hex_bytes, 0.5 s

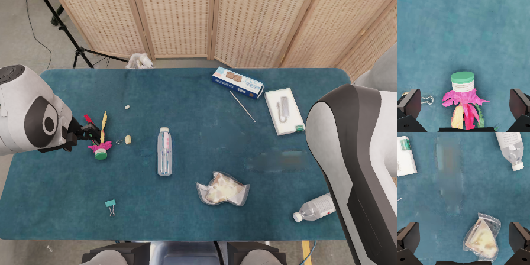R 277 502 174, 2 100 0, 0 0 -100, 85. L -378 713 234, 4 99 -14, -97 0 -24, 85. Camera 870, -1 93 36, 100 1 0

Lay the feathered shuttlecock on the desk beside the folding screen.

80080080080080080000080180880A7FE8097F7000
